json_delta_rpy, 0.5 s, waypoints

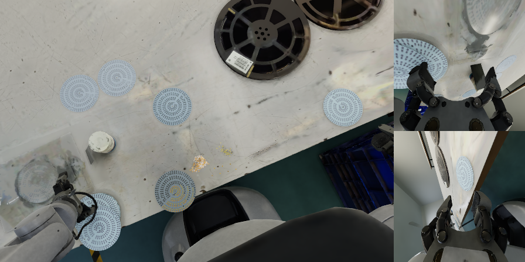R 140 -544 72, 86 18 -48, -48 -9 -87, 48. L 325 346 52, 34 5 -94, 93 14 34, 120. Camera 233 4 859, 15 -6 -99, -39 -92 0

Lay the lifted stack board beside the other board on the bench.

{"right": {"position": {"x": 18.0, "y": 45.3, "z": 32.4}, "rotation": {"roll": 2.8, "pitch": -2.0, "yaw": 6.0}}, "left": {"position": {"x": -50.6, "y": -13.3, "z": 15.4}, "rotation": {"roll": 1.6, "pitch": -18.5, "yaw": -15.6}, "grip": 0.57}}
